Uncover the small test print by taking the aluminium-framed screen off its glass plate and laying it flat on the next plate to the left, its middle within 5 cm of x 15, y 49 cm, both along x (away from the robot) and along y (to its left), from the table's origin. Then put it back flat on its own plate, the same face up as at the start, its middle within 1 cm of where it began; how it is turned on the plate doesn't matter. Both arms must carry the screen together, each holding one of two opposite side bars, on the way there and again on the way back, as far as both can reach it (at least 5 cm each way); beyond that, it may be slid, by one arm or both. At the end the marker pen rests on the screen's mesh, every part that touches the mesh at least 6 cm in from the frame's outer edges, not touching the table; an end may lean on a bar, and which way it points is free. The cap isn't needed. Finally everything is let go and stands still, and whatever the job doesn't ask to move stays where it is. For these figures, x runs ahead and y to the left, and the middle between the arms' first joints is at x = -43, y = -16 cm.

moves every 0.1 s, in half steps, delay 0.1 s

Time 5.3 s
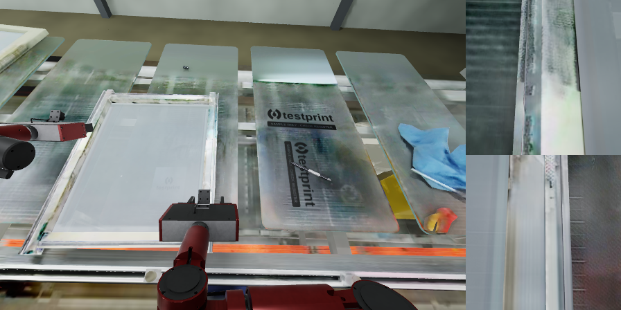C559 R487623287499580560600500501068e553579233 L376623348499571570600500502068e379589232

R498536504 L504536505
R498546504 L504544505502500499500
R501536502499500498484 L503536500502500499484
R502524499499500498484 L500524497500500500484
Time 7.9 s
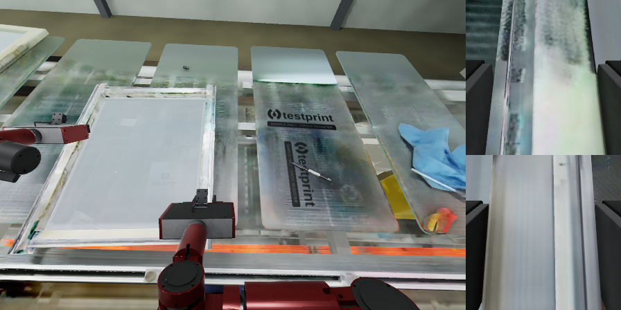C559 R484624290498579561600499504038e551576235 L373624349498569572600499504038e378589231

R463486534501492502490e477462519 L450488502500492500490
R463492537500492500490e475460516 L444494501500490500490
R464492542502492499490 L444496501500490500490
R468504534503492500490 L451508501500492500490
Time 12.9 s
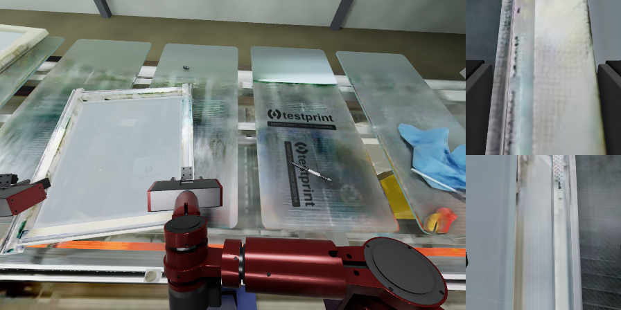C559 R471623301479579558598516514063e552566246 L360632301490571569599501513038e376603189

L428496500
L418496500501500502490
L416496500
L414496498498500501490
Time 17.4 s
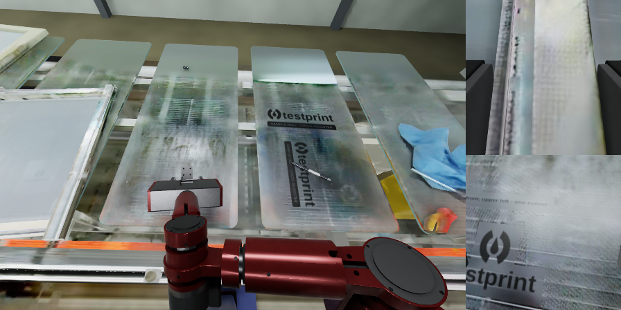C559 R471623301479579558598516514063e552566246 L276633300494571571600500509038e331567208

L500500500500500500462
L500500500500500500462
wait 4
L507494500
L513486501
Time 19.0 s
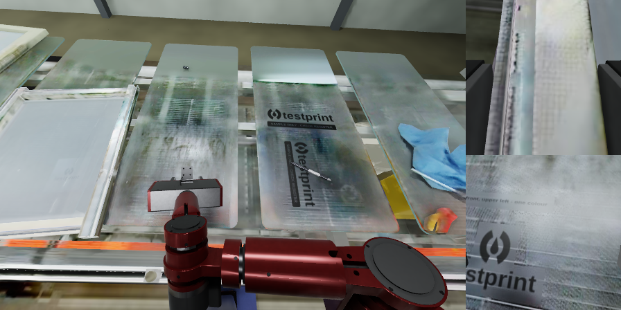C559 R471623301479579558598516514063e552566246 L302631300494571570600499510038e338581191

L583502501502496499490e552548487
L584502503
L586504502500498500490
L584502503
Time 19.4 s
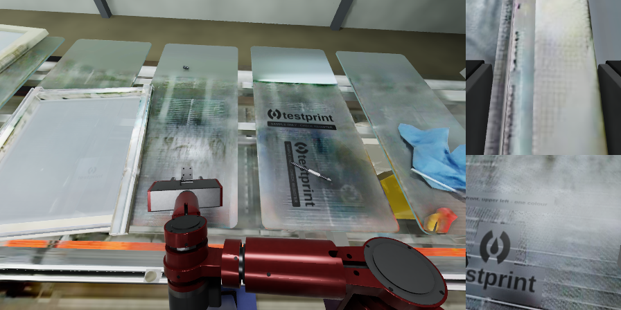C559 R471623301479579558598516514063e552566246 L321631301492571570599500512039e350591188

L584502503500498503490
L584504503
L584504503
L584500503e572532507
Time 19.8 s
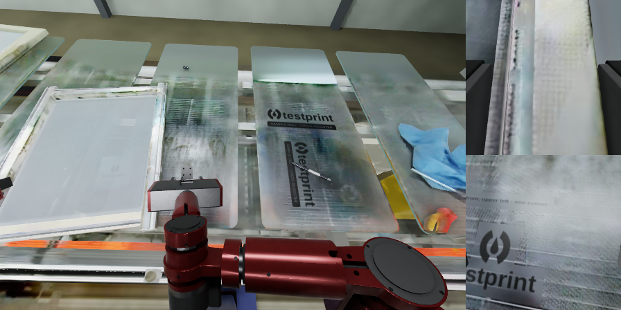C559 R471623301479579558598516514063e552566246 L336631301490571570599501513038e360597188

L584500503500500500490e578532508
L585498505
L577498503502500499490
L567500503
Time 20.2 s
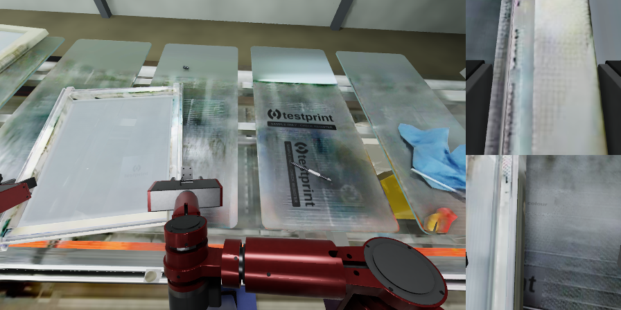C559 R471623301479579558598516514063e552566246 L353631301489571569599502514038e373602189

L546504501
L528506502
L513504501
L506502501
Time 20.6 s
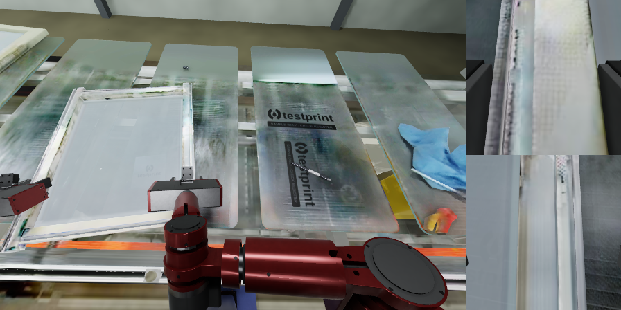C559 R471623301479579558598516514063e552566246 L362632302490571570599501514038e381604189

hold
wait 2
R500502500502500499500 L500500500500498500514
R500504500502500496500 L500500500500498500510
R501508502500500493500 L500498500500500500516
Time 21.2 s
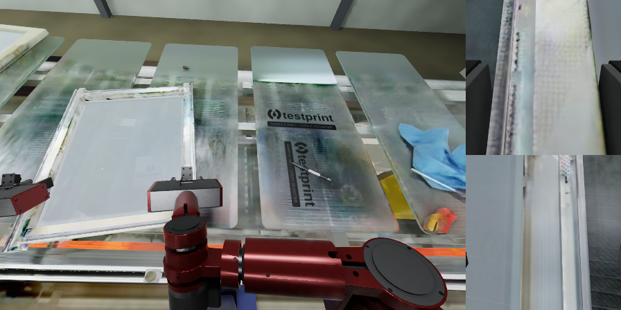C559 R472623301480579558598515514063e552566246 L362632302489571570599501514046e381604190

R500510503501500492500 L500496500500500500507
R498510504505500489500 L498494514500500500509
R500514503502500486500 L496494528500500497506
R498518501501502487500 L491490559
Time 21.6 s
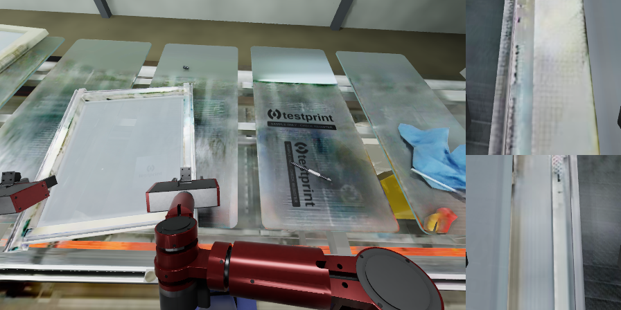C559 R472626302486580559599507513063e547564242 L362632304490571570599501514062e380604192

R497520502502502489500 L488486581
R497518500502500493500 L486486599501502502500
R497512500 L486492607
R500512500 L484494606
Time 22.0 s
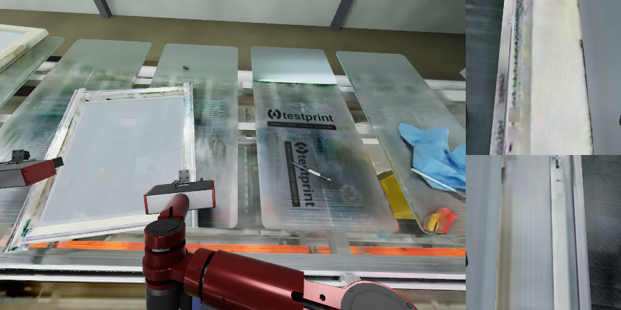C559 R472630302492580559599501513063e539562235 L360631321491571570599500513063e377600208

R501508504 L485494608
R500508503e492486503 L486500599
R500506503e492488503 L487504591
R502502506503500498487 L492506563500498500488
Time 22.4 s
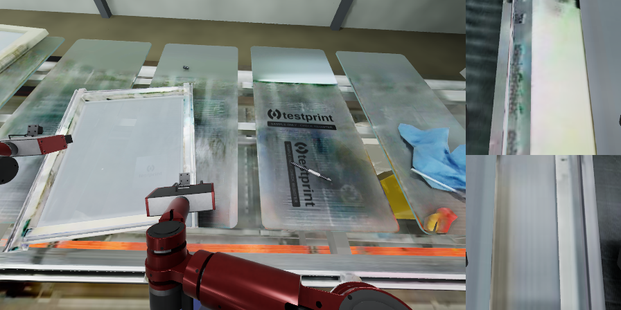C559 R471633302492580559599501513063e538560235 L356632345491571570599501513063e374591227

R502502503502500499487 L495504541502498499488
R500500503502500499481 L500506520499500498481
R500500500500500500485 L501500504499500498484
R500498503502500499495 L501498502500500500494
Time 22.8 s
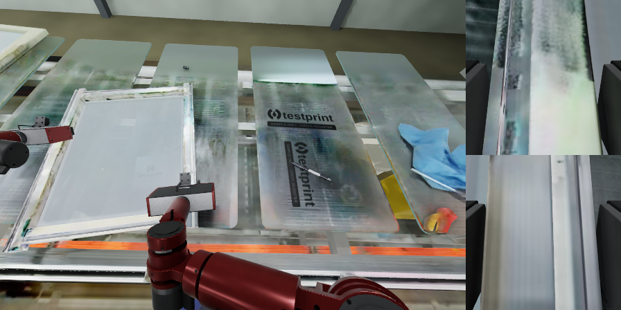C559 R472633302492580560599500513039e538559235 L355633350491571570599500513039e374586234

hold
hold
hold
R500500500500500500461 L502500499500500500461
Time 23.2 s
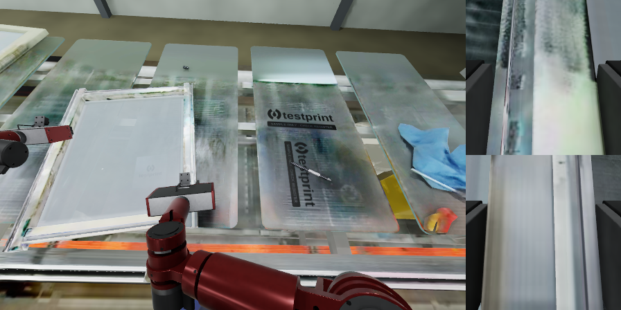C559 R472633302492580560599500513039e537559235 L355633350491571570599500513039e374586234

R500500500500500500461 L502500499500500500461
R500500500500500500462 L501500502500500500462
hold
hold
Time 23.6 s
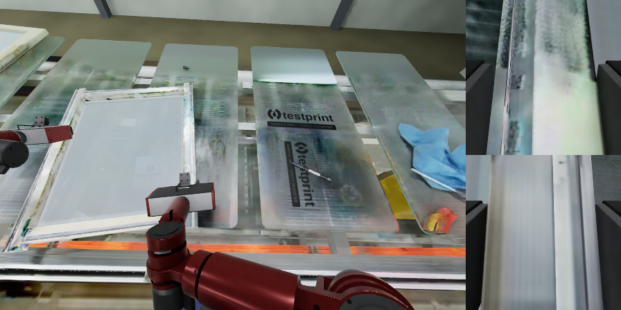C559 R472633302492580560599500513038e537559236 L355633350491571570599500513038e374586234

hold
hold
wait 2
R501494502 L500494500503500500490
R501486502503500500490 L500488500
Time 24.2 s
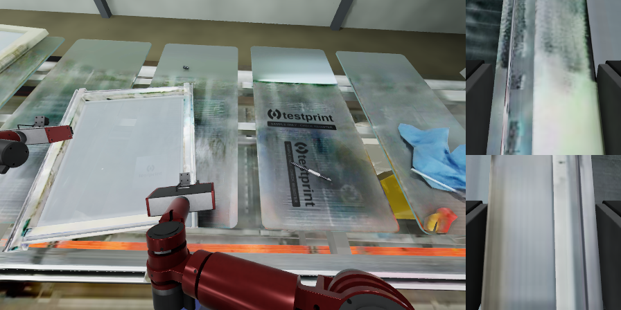C559 R472633302492580560599500513038e538558237 L355632350491571570599500513038e374586234

R504476499 L504476499503500500490
R506468498503502500490 L507466500
R512462493e530506530 L516462498503502500490
R519460486501504502490e536516528 L523460498503504500490
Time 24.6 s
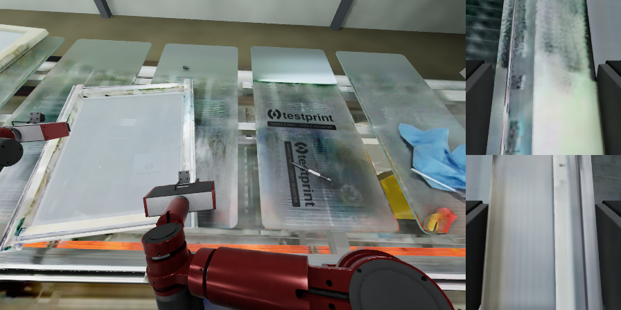C559 R473627302493578562599499513038e542556243 L357627350491569571599500513038e375586233

R530482470497508502490 L539476496500506500490
R538494467498508501490 L549488496500508500490
R541500468498508501490e538536512 L554496495500508500490
R542502469498508501490e534546500 L552498494500506500490
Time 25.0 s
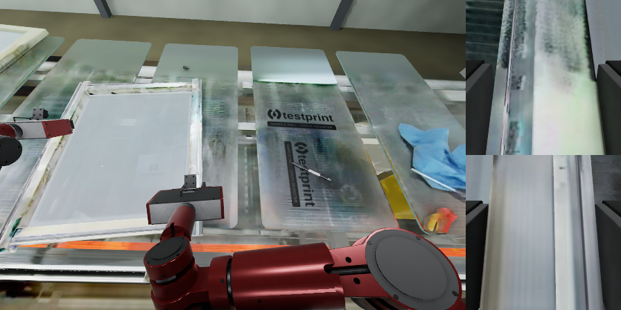C559 R480621296495578563600499509038e550561249 L366622349494569572600499509038e378588232

R536520464496508501490 L550512493500506500490
R533530471497506500490 L545522494500506500490
R522536479 L529532496
R515540489e509534478 L517536500
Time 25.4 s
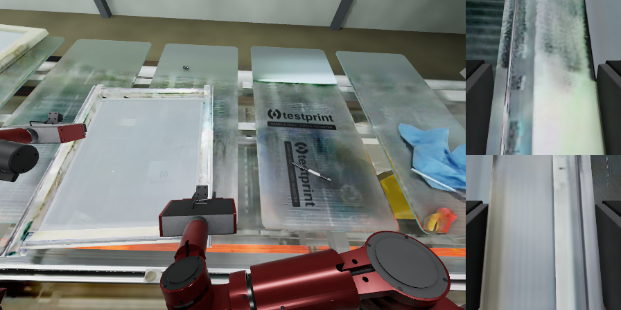C559 R486625290497578562600500505038e555567248 L374625348496569572600500505038e381590231

R507534492e505532476 L509530498
R505528489 L505522496
R504518495 L503514500
R500516497 L501512502
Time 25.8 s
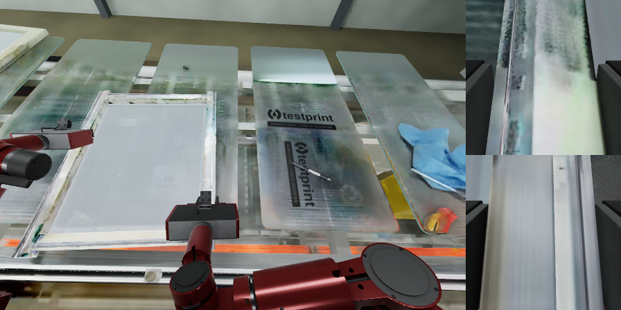C559 R487630289497578562600500504038e557572245 L376631348497569572600500504038e382591229

R500510497 L500506500
R502506496
R500504497
R500504497
R499504496
R499504496
R500502497
R500502497
R499502496497502500514 L500500500500502500514
R500498497497502500509 L500500500500502500509
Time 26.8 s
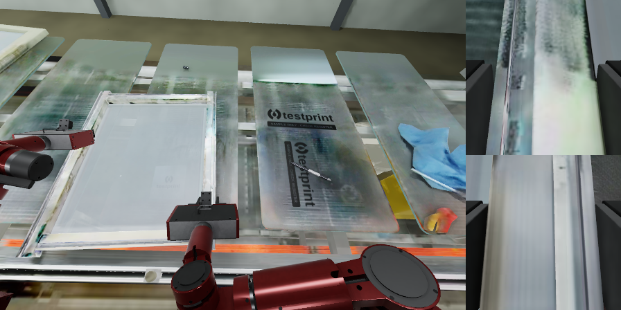C559 R487632290498579562600500504040e556572245 L376632348497569572600500504040e382591229

R500498497500500500515 L500500500500500500515
R499502496502498499506 L500500500500500500506
R502504496
R502504496
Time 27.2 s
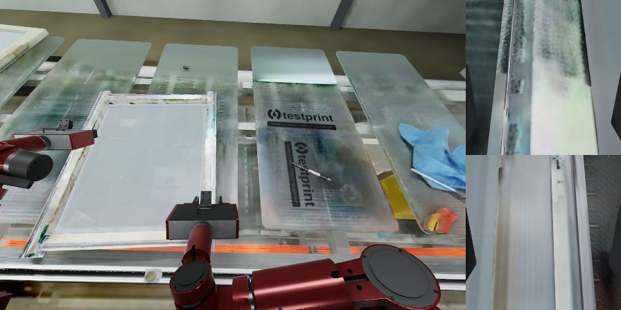C559 R487631290498578562600501503056e556572245 L376632348497569572600500504056e382591229

R500504497
R499504496
R500488497 L500488500
R502472499 L500476500497500500500
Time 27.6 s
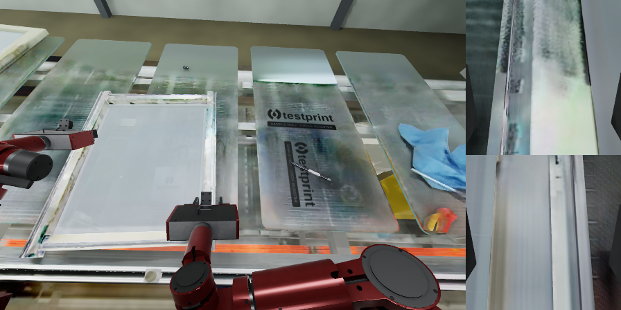C559 R487630289498578562600500503056e558572246 L376631348497569572600500504056e382591230

R523456508497494500500 L493460498492500499505
R548446515494488499500 L485444496486500501505
R580460528493482498500e596524536 L474442495477500499500
R602478534493478498500e621536526 L468446491469500498500
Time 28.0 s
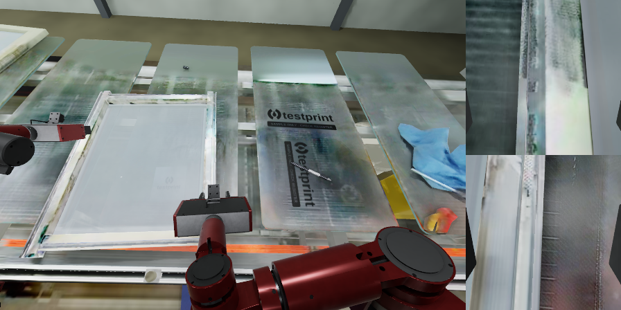C559 R494621291494580560599499511056e566571251 L374624346498577564600500504060e379586235

R612496532492478499493 L462444493467498499500
R615498535493478498493 L462444493467498499500
R616500536496478498493 L471454494473500500500
R613502536496478498495e630516484 L479464498483500500500
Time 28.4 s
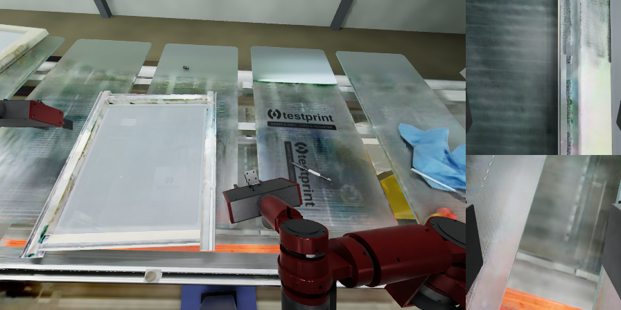C559 R516619298485583554596499529049e593576256 L367615343499590543600500504060e375571248

R615504535496478498500e624514469 L488480501493500500500
R614506530497478500500 L497492502
R616506534499478498500
R616506534499478498500
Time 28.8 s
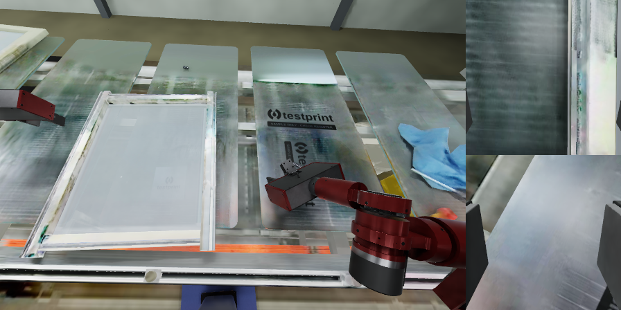C559 R542619306474584548587499549046e622575250 L365611343498593538600500504060e374565252

R618512535499480498500e601480451
R616518534500480500500e587478449
R605526528498482501500
R596526526499484498500
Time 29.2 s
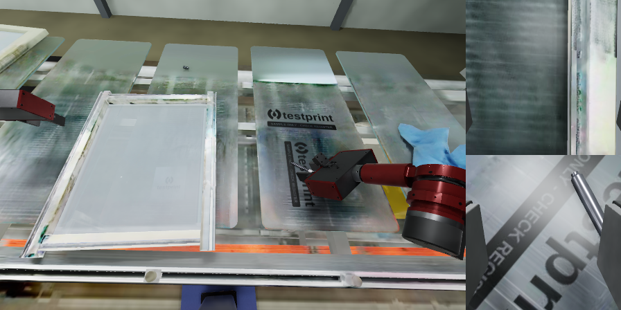C559 R562622311466584543578500562046e639571242 L365611343498593538600500504060e374565252

R566520519500490500500
R544514512500494500500
R521508505e518472504
R510502503e509480506
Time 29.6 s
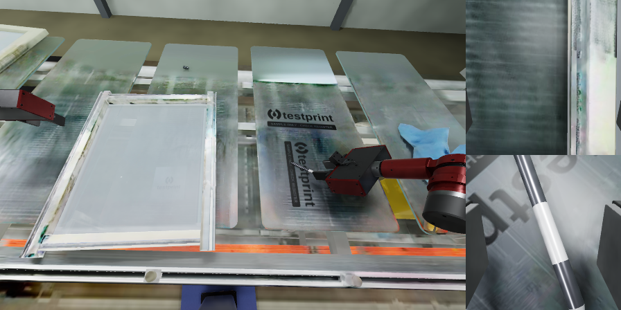C559 R574626315463584540573500568046e647566238 L365611343498593538600500504060e374565252

hold
hold
hold
R508508497
R515516494500502500500
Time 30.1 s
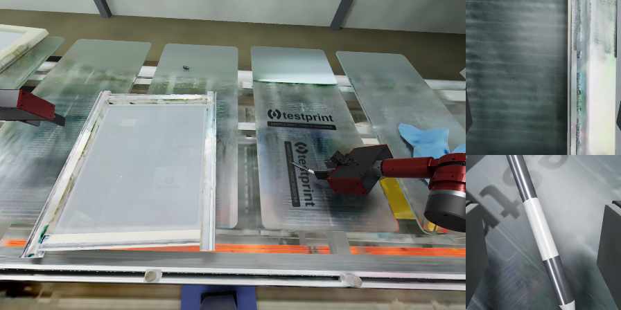C559 R575626315463584540573500569046e649564238 L365611343498593538600500504060e374565252

R521528495500504500495
R521538495500502500495e514484495
R513532498499500498494e509478506
R510518503500500497495
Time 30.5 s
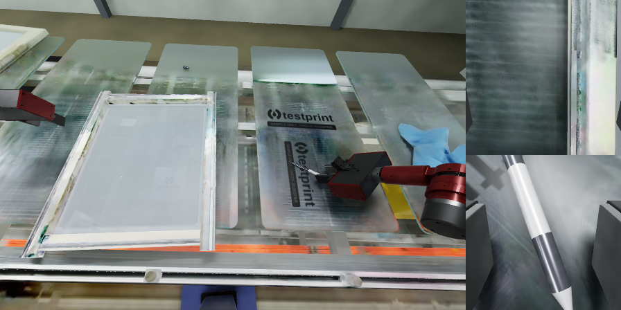C559 R578632314463584540574500567040e650563237 L365611343498593538600500504060e374565252

R501512502
R499510498
R497506500498500501495e503486510
R500502500498500501495e503484510
